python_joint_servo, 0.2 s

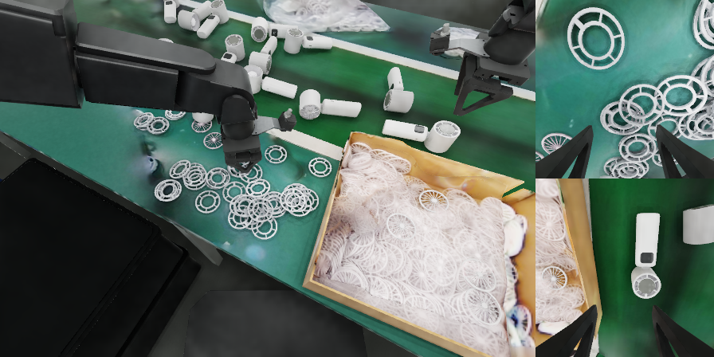R joints -96 55 111 -83 -83 39 71, 564 -336 159, 0 -1 -100, 92 -39 0, 54. L joints 82 -26 -111 95 77 -6 -66, 514 77 48, -1 0 -100, -98 -18 1, 61. Torso joints 100. Base. Camera 217 26 467, 50 0 -86, 0 -100 0
right.servo_j([-1.684, 0.961, 1.938, -1.451, -1.454, 0.672, 1.237])
right.gripper.move(0.054)
left.servo_j([1.429, -0.446, -1.944, 1.654, 1.352, -0.113, -1.150])
left.gripper.move(0.061)
torso.move(0.100)
base.move(0.000, 0.000, 0.000)

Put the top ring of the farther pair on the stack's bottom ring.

right.gripper.move(0.055)
left.servo_j([1.429, -0.526, -1.942, 1.706, 1.301, -0.190, -1.143])
left.gripper.move(0.064)
